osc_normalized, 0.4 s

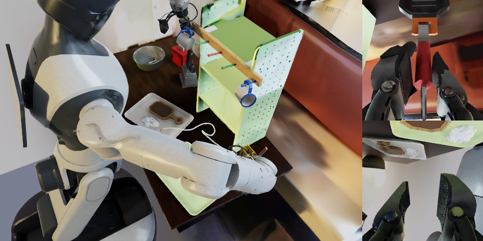R 334 -287 132, -19 73 -66, -93 -35 -12, 30. L 567 319 305, 25 -7 -97, 33 95 2, 15. Camera -40 -735 1077, 31 57 -76, 88 -47 0

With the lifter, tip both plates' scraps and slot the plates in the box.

[0.000, 0.000, 0.000, 0.000, 0.000, 0.000, 0.50, -0.030, 0.008, -0.098, -0.015, -0.048, -0.007, 1.00]
